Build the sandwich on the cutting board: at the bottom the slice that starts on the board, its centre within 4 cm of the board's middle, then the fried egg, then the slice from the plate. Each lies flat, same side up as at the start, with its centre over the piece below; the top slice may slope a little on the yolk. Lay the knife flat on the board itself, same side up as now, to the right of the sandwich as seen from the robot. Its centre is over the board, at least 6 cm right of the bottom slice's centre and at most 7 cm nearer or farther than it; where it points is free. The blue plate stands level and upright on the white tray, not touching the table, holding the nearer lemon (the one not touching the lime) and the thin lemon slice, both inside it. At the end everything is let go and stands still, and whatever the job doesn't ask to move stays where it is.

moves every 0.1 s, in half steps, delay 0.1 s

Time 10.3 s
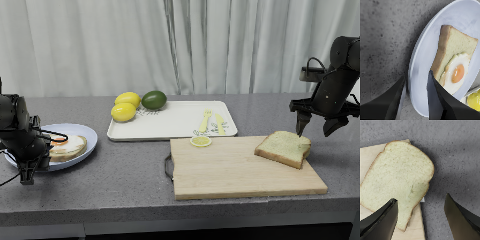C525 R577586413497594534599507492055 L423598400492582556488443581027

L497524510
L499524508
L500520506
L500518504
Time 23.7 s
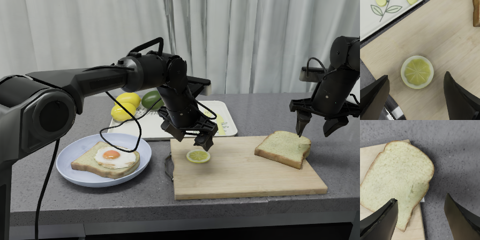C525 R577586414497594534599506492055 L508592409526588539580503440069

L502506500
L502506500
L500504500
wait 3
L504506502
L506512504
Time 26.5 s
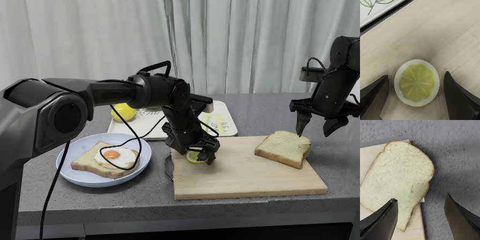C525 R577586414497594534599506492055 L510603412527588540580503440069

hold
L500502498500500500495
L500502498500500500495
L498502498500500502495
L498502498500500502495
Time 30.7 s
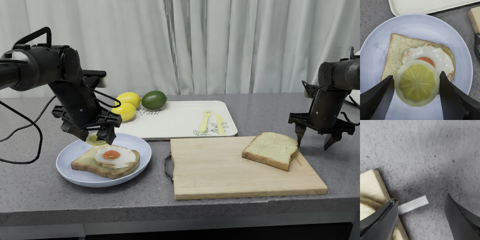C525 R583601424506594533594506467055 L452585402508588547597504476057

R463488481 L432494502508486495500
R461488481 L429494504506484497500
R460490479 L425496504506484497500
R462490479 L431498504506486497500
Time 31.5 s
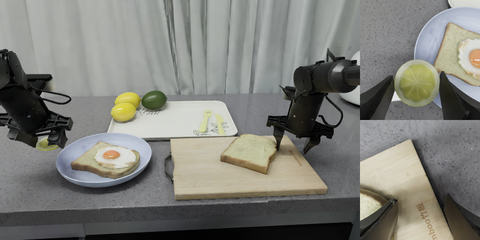C525 R568601419505594534594506467055 L427586398500587550600504493057

R466492477502502500500 L431518508506486495500
R470494475 L435520509506486497500
R484494481 L457516513506490497500
R493492483 L465520513504492496500
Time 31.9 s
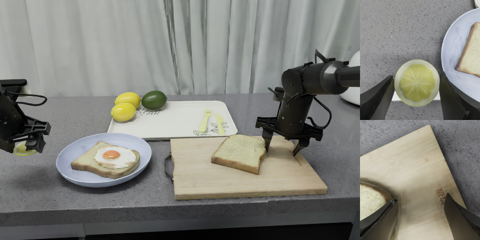C525 R561601417504594534594508467055 L415588397496586551600504501057

R497492486 L467524515504492494500
R499494486 L467524515502492494500
R501494488 L473522516502492494500
R503494488 L477518516502494494500
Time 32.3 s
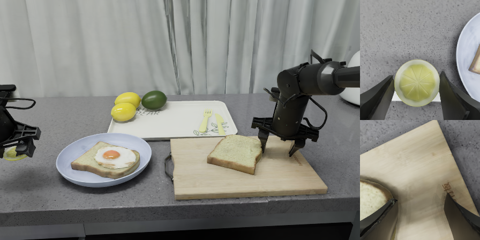C525 R559600416504594535594508467055 L410591396495586551600504504057

R505494488 L481518514504494494500
R505494488 L481518514504494494500
R505494488 L483516517504494494500
R505494488 L483516517502494494500
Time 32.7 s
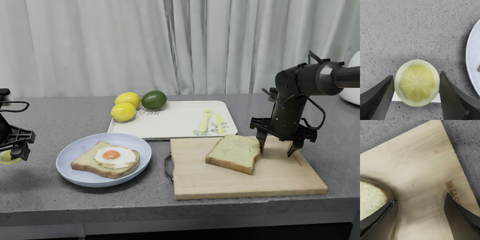C525 R558600416504594535594508467055 L408593396494585552600503506057

R507494489 L485514515502494494500
R509494489 L491512515502496496500
R509494489 L495508516502496496500
R509494491 L497506518502496494500
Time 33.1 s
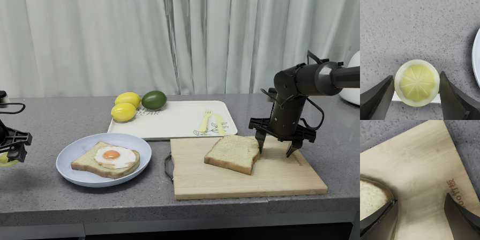C525 R558600415504594535594508467055 L406594396493585552600503507057

R509494493 L497506516502498494500
R506498497 L497506516502498494500
R504500498 L497502514
L497498512
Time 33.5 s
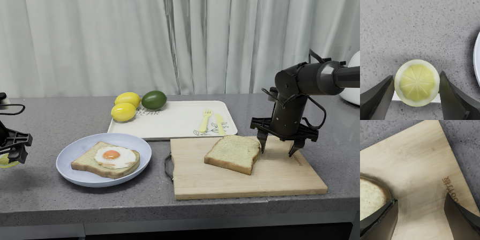C525 R559600415506594535594507467055 L406595396495585552600502508057

L497496508
L500498504
hold
hold
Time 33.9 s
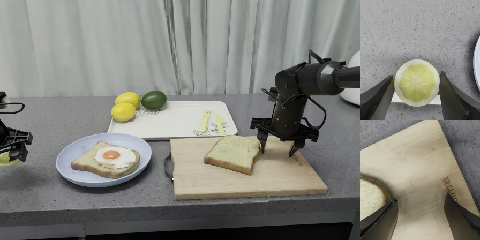C525 R559600414506594535594507467055 L406595398495585553600501509057

hold
R502486500
R506472500
R506436504
R503406508502496500500
R464400503504486500539
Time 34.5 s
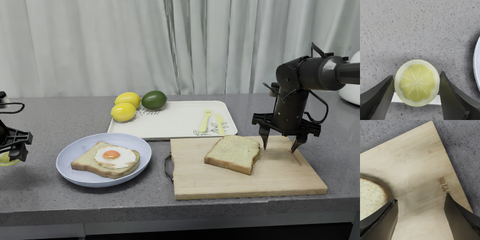C525 R559594415507594534594505467055 L406595398495585553600501509057

R424408494504476500539
R402438490504470502530
R402462492504470502511
R406482496504472500500
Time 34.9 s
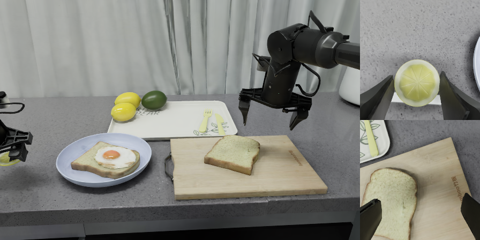C525 R547579414501592538598507480098 L406595398495585553600501509057

R406494498504472500500
R406500498504472498500
R406500500504472498500
R437498505504482498500
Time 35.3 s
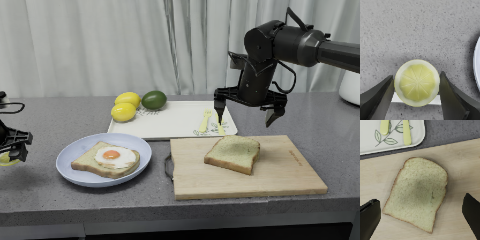C525 R534579412496592539600507493098 L406595398495585553600501509057

R437498505506482500500
R427496504506478500500
R411494503508474499500
R404494502510472501500
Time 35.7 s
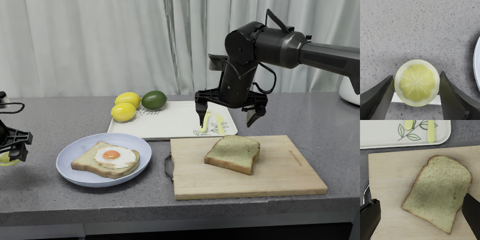C525 R521579411492591540600507506098 L406595398495585553600501509057

R404494500510472501500
R405492502510472501500
R404488502510472501500
R404488502510470501500
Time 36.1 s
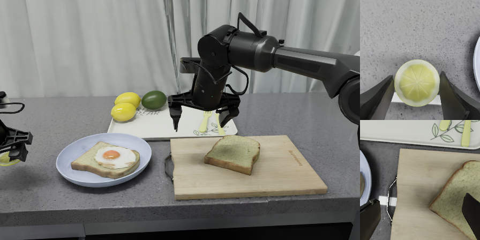C525 R508580411487591540598506518098 L406595398495585553600501509057

R406486498510470501500
R408488496512472503500
R406486496513472507500
R406486496515472509500
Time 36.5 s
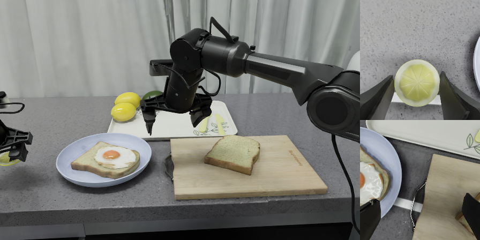C525 R493581410481589541594505533098 L406595398495585553600501509057

R404490498515472509500
R404494498513472507500
R410496499513474507500
R436490501511480507500
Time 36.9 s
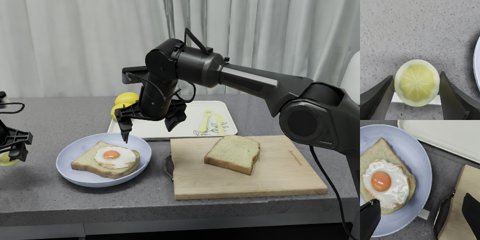C525 R479584409476588541589503546098 L406595398495585553600501509057

R448486500509484509500
R452482500509484511500
R452478500509486511500
R454478498509486511500
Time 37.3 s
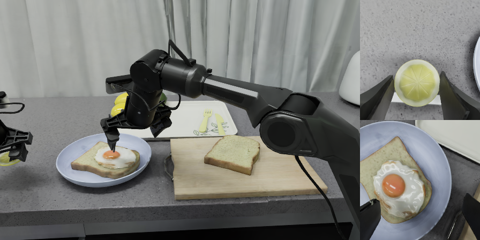C525 R472589409474588540585501553098 L406595398495585553600501509057

R460476497507488511500
R466472497507490513500
R470468498507490513500
R470468498507492513500
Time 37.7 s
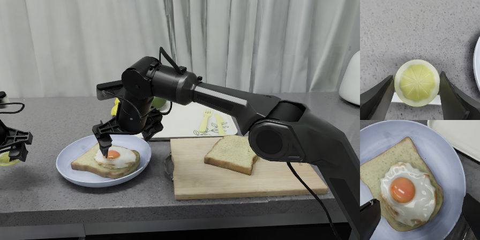C525 R468591409473588540583500556098 L406595398495585553600501509057

R470466498507492513500
R470466498507492513500
R476462498507492513500
R482460499507494513500
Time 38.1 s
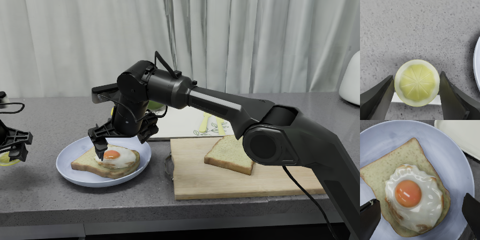C525 R465593409472587540581500558098 L406595398495585553600501509057

R486458499507494513500
R486456499507496513500
R486456499505496512500
R488456499505496512500
R490462499505496510500
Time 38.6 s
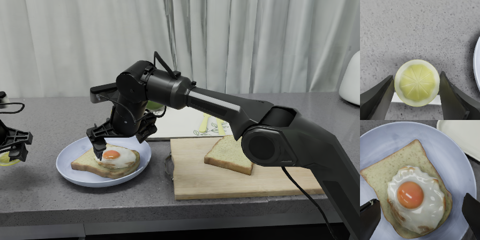C525 R464592409470587540581500559098 L406595398495585553600501509057

R494472498503498508500
R496476498503498506500
R498482500
R500494498
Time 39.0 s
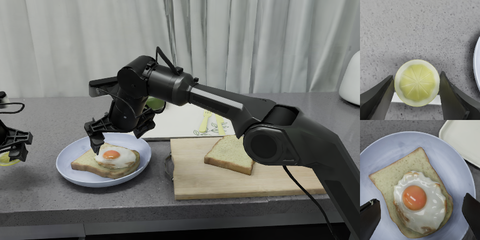C525 R463589409466585541580502560098 L406595398495585553600501509057

hold
hold
hold
R500504500
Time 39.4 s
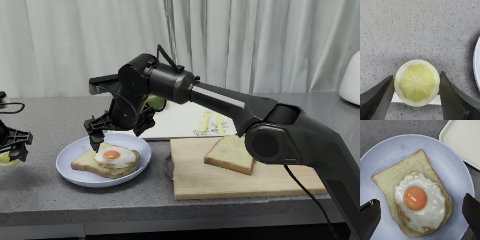C525 R463588408466584541579503561098 L406595398495585553600501509057

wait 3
R491514513500488500500
R482524525500476500500
R482522523500478500500
R492526519498488496500
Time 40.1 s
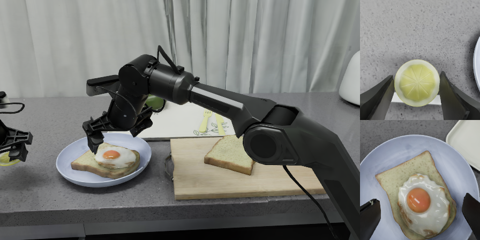C525 R461590410462584538573503568098 L406595398495585553600501509057

R497526512495498492500
R500526506495500494500
R502532500494500496500
R502534500
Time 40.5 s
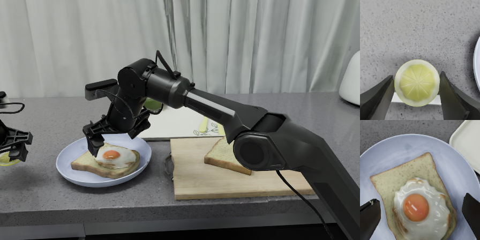C525 R460592411463586536572502569098 L406595398495585553600501509057

R502530502
R500512504
R502502504
R502502504
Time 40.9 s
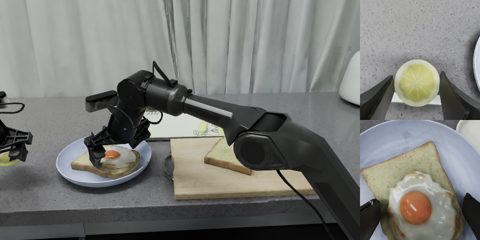C525 R460598411464587535572501570098 L406595398495585553600501509057

R502504504
R502508504
R504512504
R504512504
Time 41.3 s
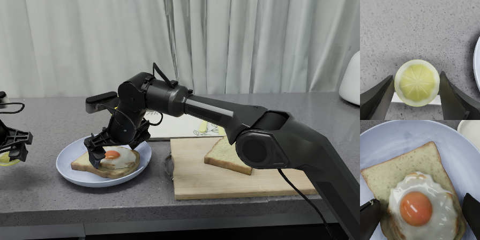C525 R460599411463586535571502570098 L406595398495585553600501509057

R504510504
R504510504
R506508504
R506508504
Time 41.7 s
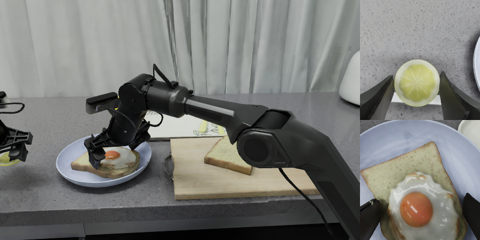C525 R459600411463586535571502570098 L406595398495585553600501509057

R506508504
R506508504
R506508502
R504506502
R504506502
R504504502
R504504502
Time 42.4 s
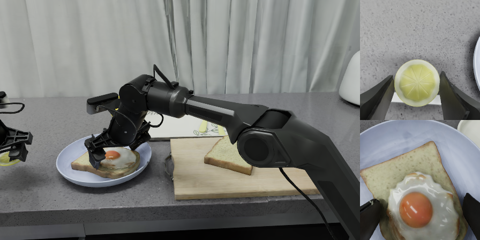C525 R460600411463586535572503569098 L406595398495585553600501509057

R502504500
R502504500
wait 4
R500502500500500498495
R500502500500500498495
R500502498500500498495
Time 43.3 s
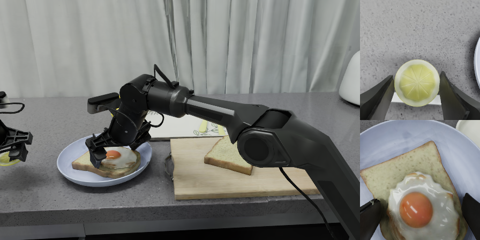C525 R460600411463586535572503569096 L406595398495585553600501509057

R500502500500500498495
R498502500500500500495
R498502500500500500495
R498502500502500500495
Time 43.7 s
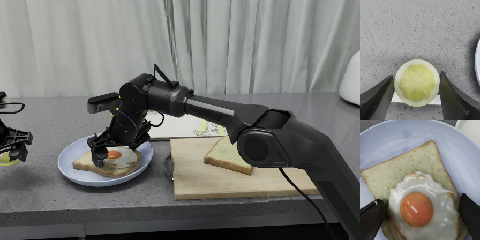C525 R460600411463586535572503569089 L406595398495585553600501509057

R498502500502500500495
R498502500500500500495
R498502500500500500495
R498502500500500500495
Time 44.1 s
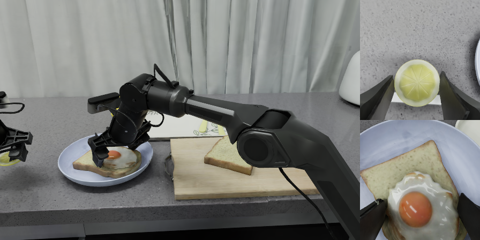C525 R460600411464586535573503569087 L406595398495585553600501509057

R498502500500500500507
hold
hold
hold
